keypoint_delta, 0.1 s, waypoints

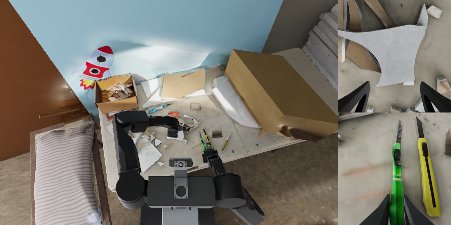R 221 1340 425, -19 71 68, 96 -1 27, 18. L 3 1286 545, 2 99 12, -12 12 -99, 68. Camera 1355, -2 88 48, 100 2 0

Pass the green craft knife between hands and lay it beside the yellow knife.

R500499501478502492524501505 L500503501500501493500500505
